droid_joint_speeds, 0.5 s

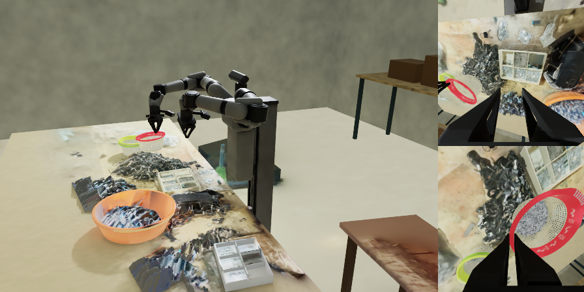R joints -43 88 -29 -122 5 -35 -76, 427 -225 191, 4 27 -96, 56 79 24, 8. L joints -65 77 -40 -134 9 -42 -84, 340 88 265, -1 -23 -97, -1 97 -23, 39. Torso joints 600. Base. Camera 755 1771 834, -31 -89 -34, -95 33 0

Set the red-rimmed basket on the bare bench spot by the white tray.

[-0.60, -0.53, -0.51, -0.52, -0.17, -0.10, -0.18, 1.00, 0.00, 0.00, 0.00, 0.00, 0.00, 0.00, 0.00, 0.56, 0.000, 0.000, 0.000, 0.008]
